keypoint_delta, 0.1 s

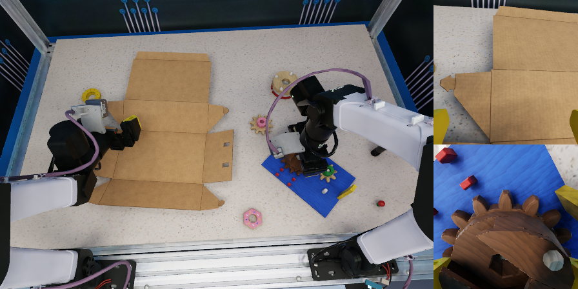R 220 664 279, 0 100 -1, -19 1 98, 80. L -276 614 365, 18 37 91, 98 -14 -14, 93. Camera 696, -1 91 42, 100 1 0

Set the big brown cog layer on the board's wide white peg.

R500500500502500487498500513 L500500500500500500500500500
